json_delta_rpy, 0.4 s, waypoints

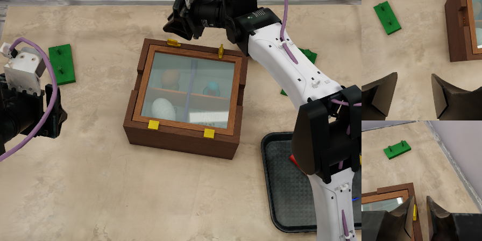R 536 25 187, 35 87 -34, 93 -35 4, 21. L 309 270 202, 74 -20 -65, -26 -97 0, 60. Camera 0 2 855, 40 0 -92, -1 -100 0

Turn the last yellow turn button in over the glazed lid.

{"right": {"position": {"x": -12.6, "y": 2.8, "z": -16.7}, "rotation": {"roll": 0.6, "pitch": 2.3, "yaw": 3.8}}, "left": {"position": {"x": -0.2, "y": -0.3, "z": 0.0}, "rotation": {"roll": 0.0, "pitch": 0.0, "yaw": -0.1}}}
